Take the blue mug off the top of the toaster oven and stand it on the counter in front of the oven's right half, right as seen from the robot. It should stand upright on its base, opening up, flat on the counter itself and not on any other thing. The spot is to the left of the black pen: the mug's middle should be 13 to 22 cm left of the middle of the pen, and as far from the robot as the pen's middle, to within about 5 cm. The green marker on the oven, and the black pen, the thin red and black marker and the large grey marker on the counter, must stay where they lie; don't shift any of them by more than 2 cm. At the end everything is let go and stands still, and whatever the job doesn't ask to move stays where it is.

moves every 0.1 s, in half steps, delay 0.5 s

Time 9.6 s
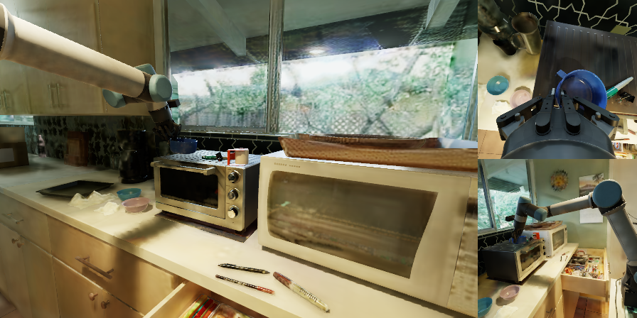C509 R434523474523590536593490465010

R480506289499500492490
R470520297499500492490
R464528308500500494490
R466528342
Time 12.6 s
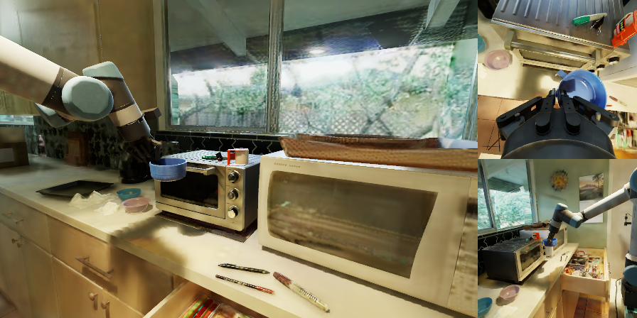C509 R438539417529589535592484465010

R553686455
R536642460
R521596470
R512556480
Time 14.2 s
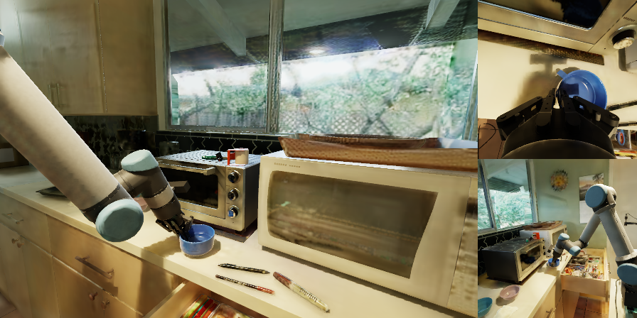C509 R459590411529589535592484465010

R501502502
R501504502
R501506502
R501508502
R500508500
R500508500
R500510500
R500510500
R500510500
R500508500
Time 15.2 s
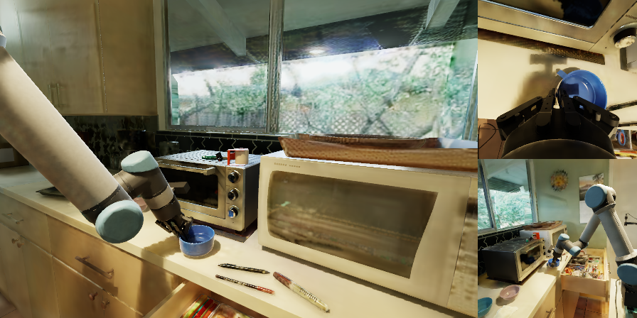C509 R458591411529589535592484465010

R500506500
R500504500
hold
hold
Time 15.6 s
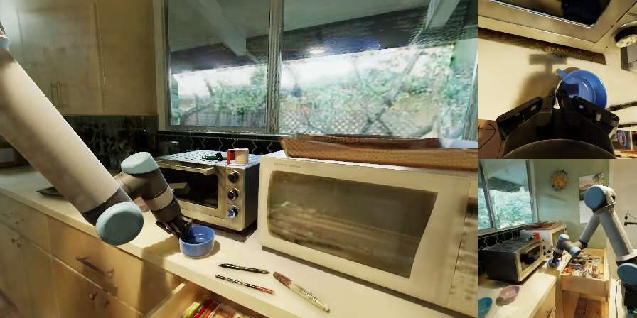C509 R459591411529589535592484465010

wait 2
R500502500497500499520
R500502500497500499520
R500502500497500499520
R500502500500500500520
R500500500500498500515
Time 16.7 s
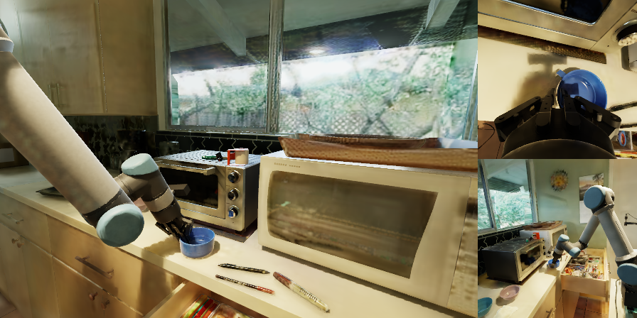C509 R459592411529589534592483465022

hold
hold
hold
hold
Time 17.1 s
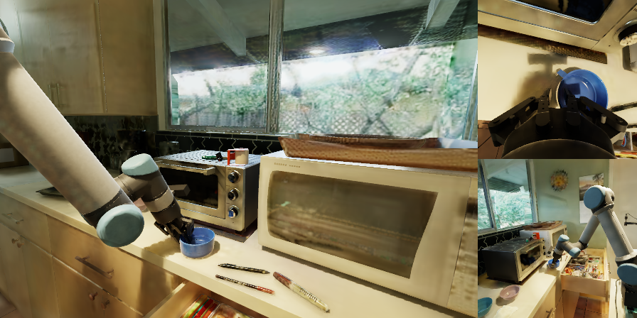C509 R458593411529589534592483465030

R496486495500502500540
R494476491500502500540
R492466486500502500540
R491462482500500500540
R490458480500500500540
R488458479500500500532
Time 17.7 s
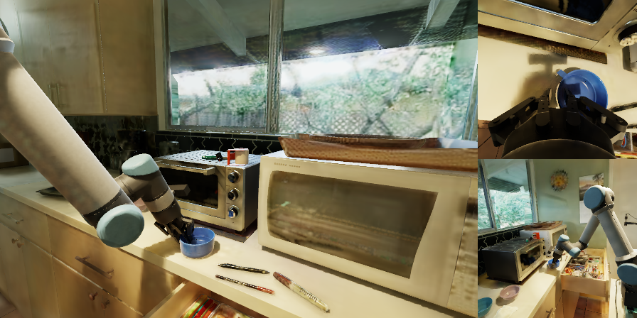C509 R459593411529589535592483466030

R489466483500500500518
R489466483500500500515
R489464483500500500509
R489460483
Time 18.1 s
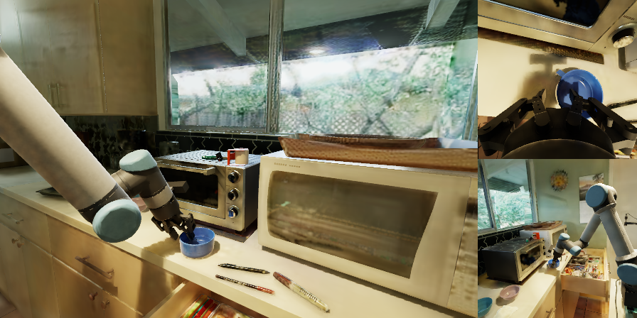C509 R458589410529589535592484465060

R488458481
R488456481
R488456479
R489464483
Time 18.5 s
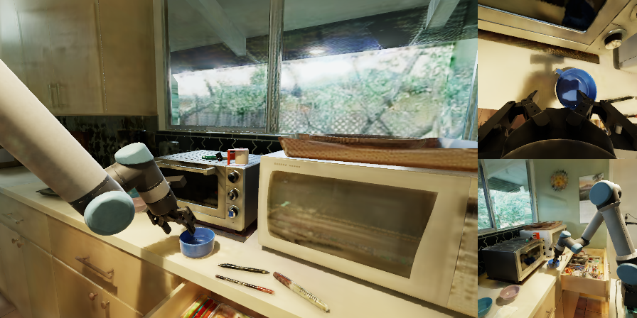C509 R457584408529589535592483465084

R492474486
R494486491
R496492495
R497498497
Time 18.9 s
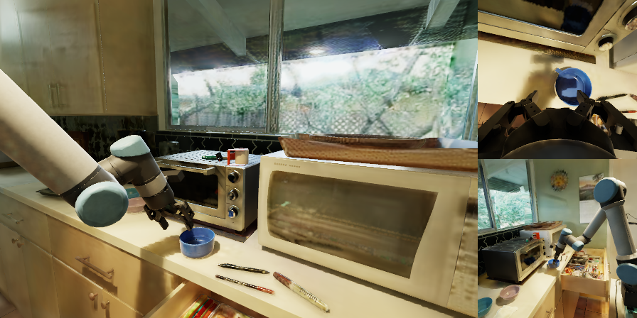C509 R456579406529589535592483465085

hold
hold
hold
hold
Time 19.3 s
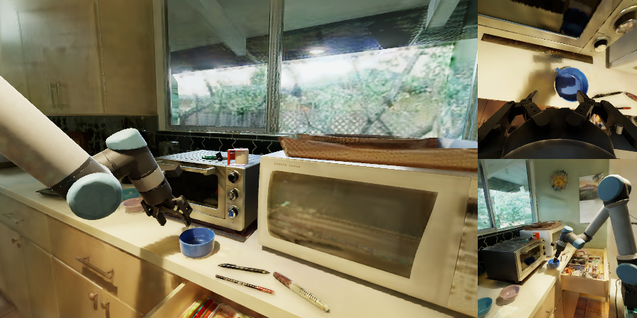C509 R455576404529589535592483465085

hold
hold
hold
hold
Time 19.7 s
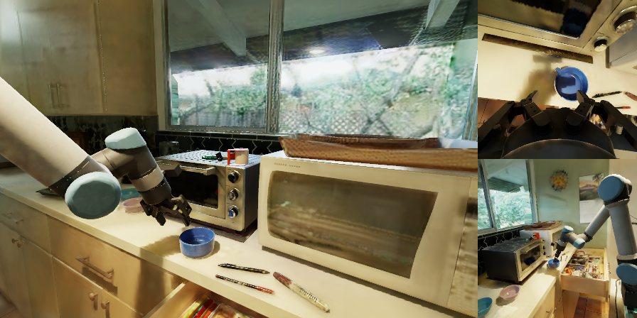C509 R454576404529589535592483465085

hold
hold
hold
hold
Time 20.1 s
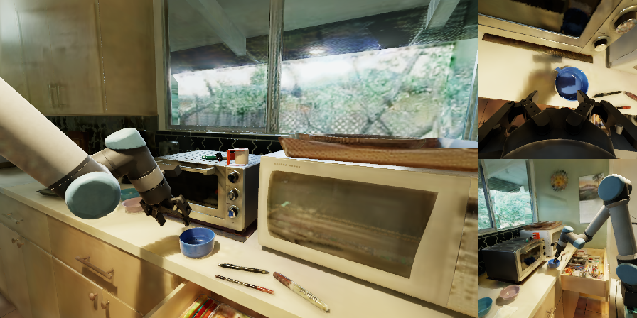C509 R454576404529589535592484465085

hold
hold
hold
hold
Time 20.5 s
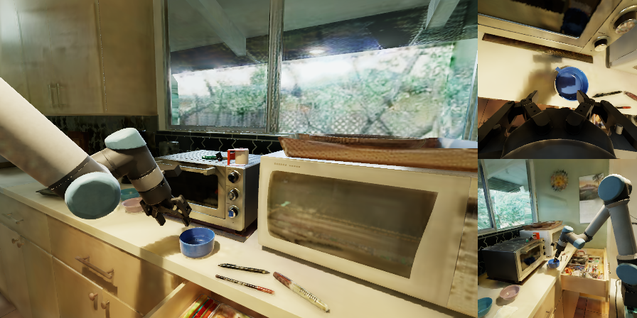C509 R454576404529589535592484465085

done
